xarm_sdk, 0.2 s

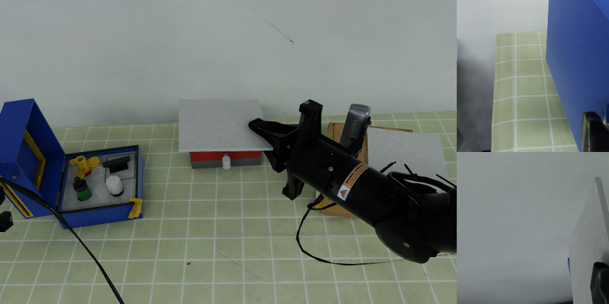R 399 8 211, 72 70 -5, -16 10 -98, 4. L 352 400 140, 87 -6 -48, -7 -100 0, 15. Camera 24 42 581, 67 2 -74, -1 -100 -4
right.set_servo_cartesian([398.8, 8.4, 210.7, -92.7, 10.5, -46.3])
right.set_gripper_position(32)
left.set_servo_cartesian([352.1, 399.6, 140.0, 179.4, -61.1, -3.3])
left.set_gripper_position(126)

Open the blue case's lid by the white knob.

right.set_servo_cartesian([398.8, 8.4, 210.7, -92.7, 10.6, -46.3])
right.set_gripper_position(0)
left.set_servo_cartesian([348.5, 417.3, 123.8, 180.4, -60.2, -4.5])
left.set_gripper_position(96)
